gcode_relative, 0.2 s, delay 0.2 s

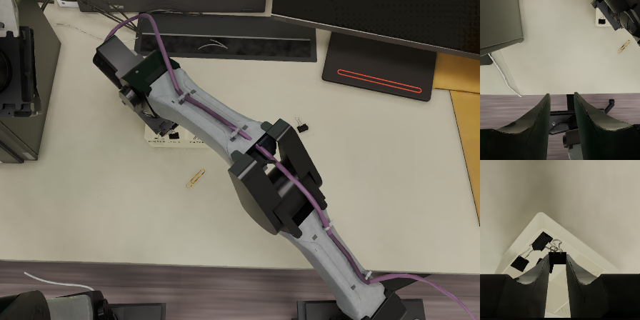R 385 120 23, 33 5 -94, 64 -74 19, 19. L 276 270 311, 48 -1 -88, -2 -100 -1, 27. Camera 2 11 818, 35 -3 -93, -2 -100 3

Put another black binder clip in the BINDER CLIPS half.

T1 G91 G1 X-3.6 Y3.2 Z14.4 A0.2 B-0.2 C0.0 S33.6
T2 G91 G1 X0.0 Y0.0 Z0.0 A0.0 B0.0 C0.0 S26.1
